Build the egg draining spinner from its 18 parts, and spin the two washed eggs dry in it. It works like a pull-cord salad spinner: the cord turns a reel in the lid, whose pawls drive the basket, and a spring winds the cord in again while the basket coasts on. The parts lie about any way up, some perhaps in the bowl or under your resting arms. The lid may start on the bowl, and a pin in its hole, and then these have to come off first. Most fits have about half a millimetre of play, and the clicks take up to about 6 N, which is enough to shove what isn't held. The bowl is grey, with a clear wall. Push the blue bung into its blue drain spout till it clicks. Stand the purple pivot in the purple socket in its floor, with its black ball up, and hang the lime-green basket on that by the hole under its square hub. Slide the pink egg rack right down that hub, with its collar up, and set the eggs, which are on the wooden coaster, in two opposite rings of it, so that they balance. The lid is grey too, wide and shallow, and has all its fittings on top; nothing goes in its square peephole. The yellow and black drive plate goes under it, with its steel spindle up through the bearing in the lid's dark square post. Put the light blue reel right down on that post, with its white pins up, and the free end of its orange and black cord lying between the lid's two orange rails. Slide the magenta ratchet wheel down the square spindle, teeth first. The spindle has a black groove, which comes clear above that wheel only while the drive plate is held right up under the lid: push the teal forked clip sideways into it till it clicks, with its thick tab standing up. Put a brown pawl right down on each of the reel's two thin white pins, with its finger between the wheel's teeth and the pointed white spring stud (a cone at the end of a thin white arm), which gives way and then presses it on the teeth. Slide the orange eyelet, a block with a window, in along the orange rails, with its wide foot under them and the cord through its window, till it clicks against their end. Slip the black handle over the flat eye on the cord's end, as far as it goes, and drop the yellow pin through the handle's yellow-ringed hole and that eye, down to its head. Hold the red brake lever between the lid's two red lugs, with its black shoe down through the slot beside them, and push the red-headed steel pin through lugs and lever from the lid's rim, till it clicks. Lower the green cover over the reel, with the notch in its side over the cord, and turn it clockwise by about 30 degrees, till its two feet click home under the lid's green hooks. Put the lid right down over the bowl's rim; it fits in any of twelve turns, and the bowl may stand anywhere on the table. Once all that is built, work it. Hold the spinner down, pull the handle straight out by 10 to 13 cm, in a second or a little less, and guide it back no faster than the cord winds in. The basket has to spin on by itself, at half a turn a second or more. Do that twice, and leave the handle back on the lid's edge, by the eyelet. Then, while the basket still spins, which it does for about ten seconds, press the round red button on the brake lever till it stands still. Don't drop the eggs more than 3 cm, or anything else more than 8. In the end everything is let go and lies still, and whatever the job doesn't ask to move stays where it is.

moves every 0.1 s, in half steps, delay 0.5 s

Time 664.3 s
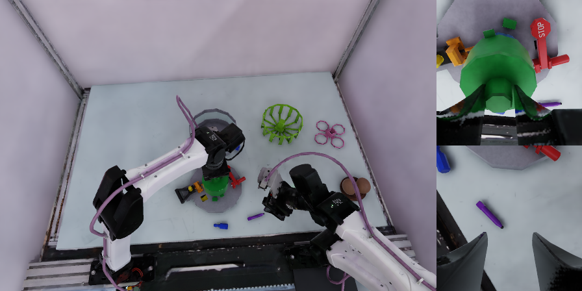C560 R533706316436571531543499590047 L492705338495596527598499522028

L500506498
L500506498
L500506498
L500504498
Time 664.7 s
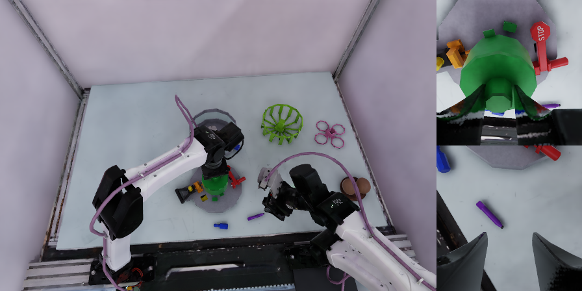C560 R533706316436571531543499590047 L491705339495596528597498523028

hold
hold
hold
L500502500
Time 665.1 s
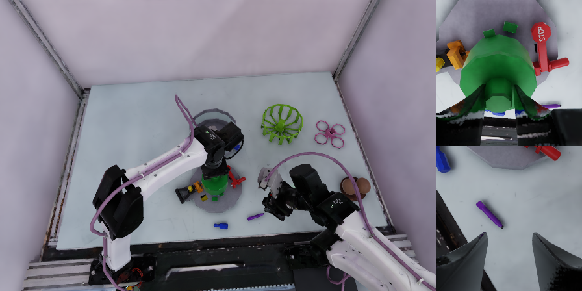C560 R533706316436571531543499590047 L491705339495596527597499522028

hold
L500506500
L500508500
L502510498
L506510496500502498490
L506510496
L504510498
L504508500
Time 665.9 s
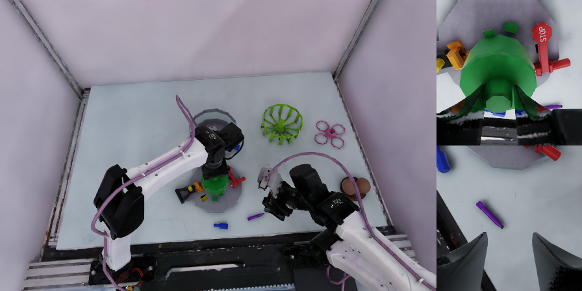C560 R533706316436571531543499590047 L491706339494596527597499522028

L506506500
L506506500
L504506500
L504506500
